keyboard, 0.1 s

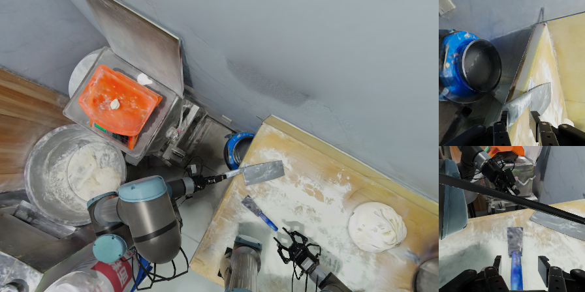R 282 901 -323, -55 64 53, 69 0 72, 53. L 27 989 -78, 83 53 16, 53 -84 9, 34. Camera 1023, 1 100 8, 100 -1 0

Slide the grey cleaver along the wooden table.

L> d11 w2 x1
